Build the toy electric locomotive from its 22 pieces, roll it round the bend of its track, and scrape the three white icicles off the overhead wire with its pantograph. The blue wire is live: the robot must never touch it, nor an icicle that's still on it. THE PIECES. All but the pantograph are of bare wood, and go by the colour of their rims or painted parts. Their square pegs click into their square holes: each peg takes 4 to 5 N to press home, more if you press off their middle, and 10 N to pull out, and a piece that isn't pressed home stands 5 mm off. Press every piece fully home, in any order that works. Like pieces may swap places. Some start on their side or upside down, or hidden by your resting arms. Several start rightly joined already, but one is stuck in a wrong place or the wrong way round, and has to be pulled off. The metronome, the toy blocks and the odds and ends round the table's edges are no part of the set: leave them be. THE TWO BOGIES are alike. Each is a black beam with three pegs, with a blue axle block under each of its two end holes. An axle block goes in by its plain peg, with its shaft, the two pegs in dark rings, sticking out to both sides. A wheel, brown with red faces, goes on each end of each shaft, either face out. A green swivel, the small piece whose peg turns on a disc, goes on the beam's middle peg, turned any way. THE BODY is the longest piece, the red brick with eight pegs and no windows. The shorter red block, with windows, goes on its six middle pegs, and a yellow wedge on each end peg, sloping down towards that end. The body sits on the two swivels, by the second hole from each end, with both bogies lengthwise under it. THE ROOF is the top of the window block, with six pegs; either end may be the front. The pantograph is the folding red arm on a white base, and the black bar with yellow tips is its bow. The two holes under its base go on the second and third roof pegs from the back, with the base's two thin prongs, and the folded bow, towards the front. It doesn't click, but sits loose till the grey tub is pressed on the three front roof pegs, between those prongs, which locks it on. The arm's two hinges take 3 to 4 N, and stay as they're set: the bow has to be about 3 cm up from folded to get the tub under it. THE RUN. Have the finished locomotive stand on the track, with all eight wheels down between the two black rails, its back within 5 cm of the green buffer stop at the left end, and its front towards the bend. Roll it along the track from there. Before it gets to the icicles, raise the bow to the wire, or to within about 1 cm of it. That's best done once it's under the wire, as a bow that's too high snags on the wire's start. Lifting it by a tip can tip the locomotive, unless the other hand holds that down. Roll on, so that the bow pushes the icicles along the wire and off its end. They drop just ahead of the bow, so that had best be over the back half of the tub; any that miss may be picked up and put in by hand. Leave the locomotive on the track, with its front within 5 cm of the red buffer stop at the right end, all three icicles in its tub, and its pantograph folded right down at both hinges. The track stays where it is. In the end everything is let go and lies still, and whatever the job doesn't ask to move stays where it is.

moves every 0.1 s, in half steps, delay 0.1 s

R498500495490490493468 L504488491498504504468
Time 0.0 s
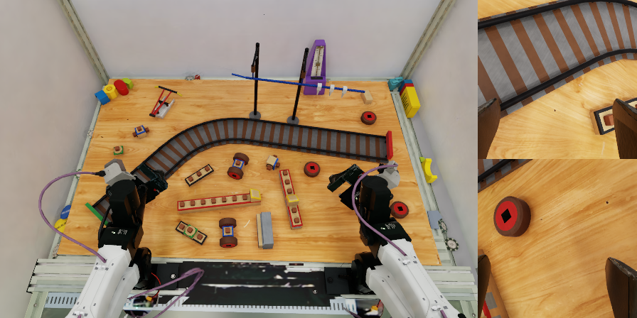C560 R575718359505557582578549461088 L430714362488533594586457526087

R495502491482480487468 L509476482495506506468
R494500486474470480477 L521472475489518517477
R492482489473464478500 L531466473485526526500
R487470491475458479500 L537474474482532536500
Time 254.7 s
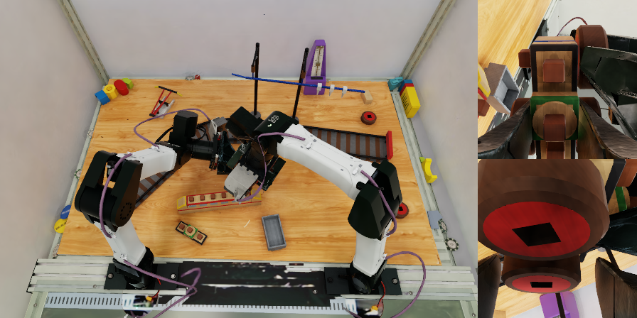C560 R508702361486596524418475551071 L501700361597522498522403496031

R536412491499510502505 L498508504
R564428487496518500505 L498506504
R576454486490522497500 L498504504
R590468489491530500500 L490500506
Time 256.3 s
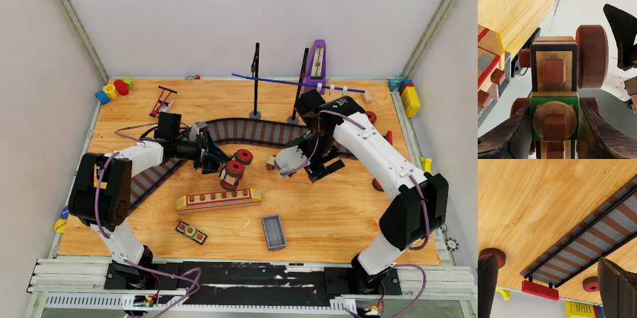C560 R549701362498599514452486586076 L490702366595531506529408525031

R575510501500534509500 L475462510470492494490
R559504502501528507500 L479464510475494492490
R557504501501528507500 L480466508473494491490
R559504502503528508500 L479466506471494490490
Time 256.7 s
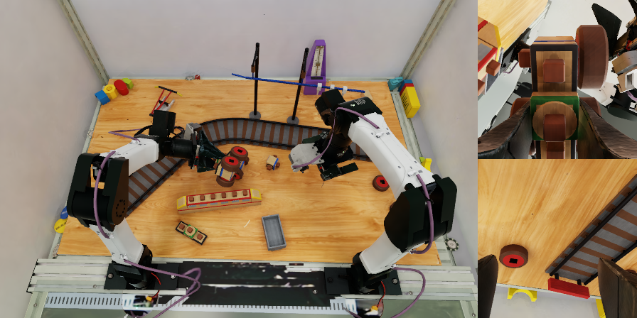C560 R560704362498599512465488593076 L486701368594533508528411537031

R575512501500534509500 L477464511467492490490
R562504501503526508500 L481466511476494490490
R556504503503524508500 L482466509474494489490
R556506503503524508500 L480468508470494489490
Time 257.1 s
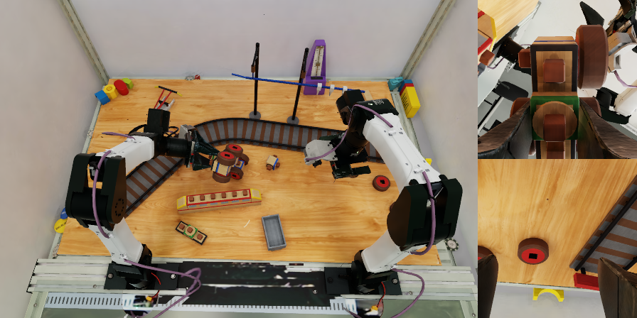C560 R571707363498600510480490598076 L483700370594534510525416549031

R572512504500530509500 L475466510465490489490
R585516504498534508500 L471466513463488489490
R584520506498532508500 L471470513461488488490
R580528506496530507500 L475470510461488488490
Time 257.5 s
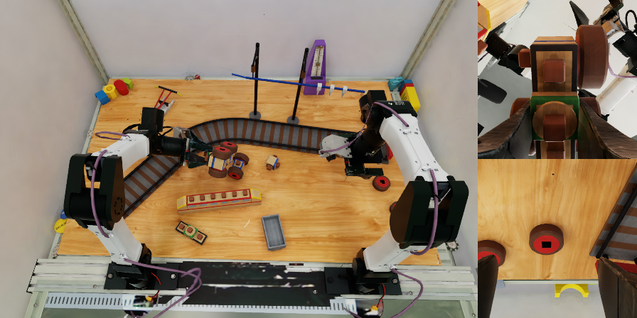C560 R582709364497599510497490599076 L479699372593535511521423561031

R552524503496518507500 L482470509470494488490
R551526505496518507500 L482470509469494487490
R555528505498520508500 L481470511467492486490
R571536506497526510500 L476472513463490484490
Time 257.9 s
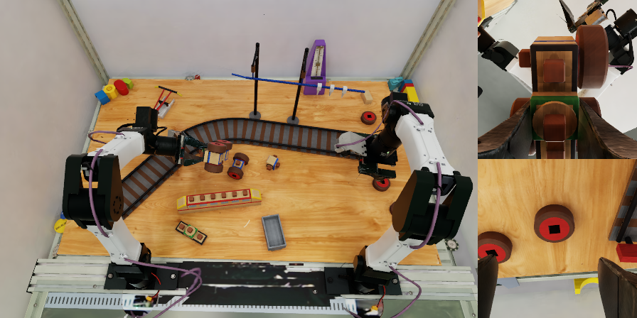C560 R593713364496600508511493599076 L476697373593536513517431570031

R557528506499522506500 L482480509469492487490
R549538509499518506500 L479478512463490484490
R542546510502516505500 L475478514457486483490
R534542508502512505500 L477478515461488483490
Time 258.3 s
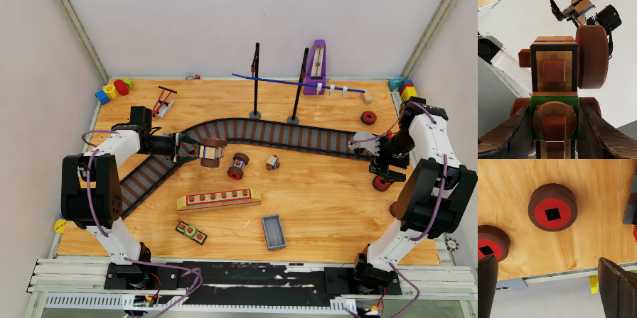C560 R603719365495600506524495597076 L472696375592536514512440579031

R525552503500510504500 L471478519455484482490
R511550510 L468476520452484481490
R500538509 L463474522446480478490
R500524509 L459474524443478476490
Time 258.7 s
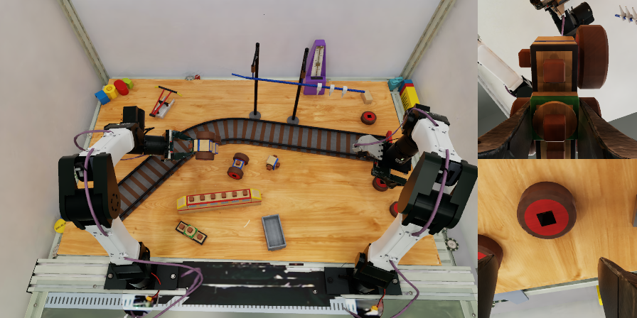C560 R607726365494600506529496596076 L467695377592536517503453588031

R499506511 L460474523441478475490
R497498510 L463474522439478474490
R497498505 L460474523440478473490
R496498503 L460474523438478472490
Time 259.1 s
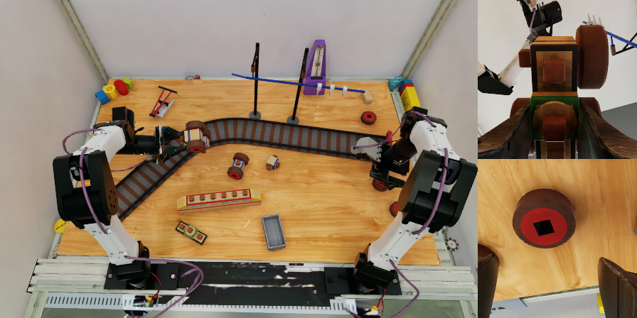C560 R607728365494600506529496596076 L461693380591536520490473596031

R496498503 L471478517452484474490
R496498503 L474478516455484473490
R495498502 L478478514459486475490
R495498502 L476476517459484475490
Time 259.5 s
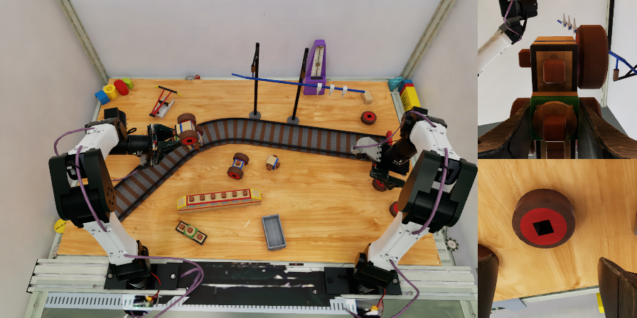C560 R607728365494600506529496596076 L456693383591536522480491598031

R495498502 L479478516467488477490
R496498503 L483480516471490477490
R496498503 L484482514471490477490
L481482515471488477490
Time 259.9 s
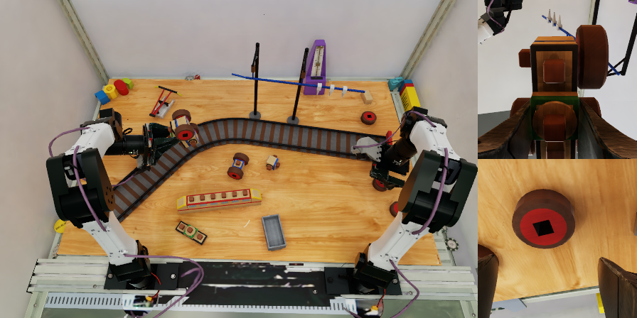C560 R607728366494600506529496596076 L453692384591535523474503597031

L479480516469488476490
L480480517471488477490
L487480514477492478490
L490484511481494480490
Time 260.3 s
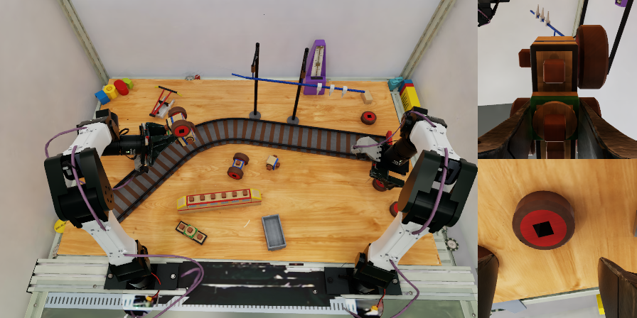C560 R606728366493600507529496596076 L451691385591535525470512594031

L493486510485496481490
L495486511488496483490
R503496504 L495486511488496483490
R501496503 L495486511490498484490
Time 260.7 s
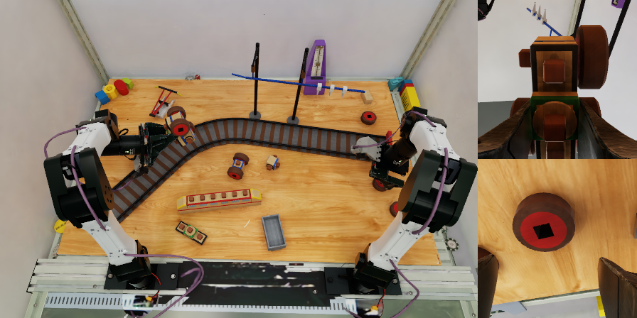C560 R606729366493600507529496596076 L450691385591534525469516594031

R501496503 L496486509493498483490
R501496503 L496486509493498483490
R503496504 L496486509493498483490
R503496504 L496488509493498483490
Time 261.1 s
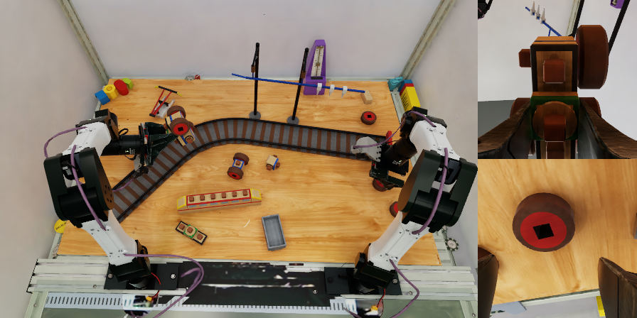C560 R606729366493600507529496596076 L450691385591534524469517593031

R501496503 L496488509492498485490
R501496503 L496488509492498485490
R501496503 L496488509492498485490
R503496504 L496488509492498485490
R501496503 L496488509494498486490
R501496503 L495488506494498486490
R501498503 L496490503496498489490
R503496504 L497490501497498492490
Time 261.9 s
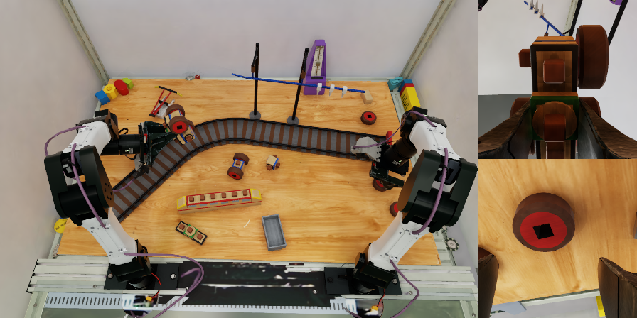C560 R606729366493600507529496596076 L450691386592531524469519593031

R503498504 L499492502499498493490
R501496503 L499494502498500495490
R501498503 L499494502498500495490
R501498503 L499494502
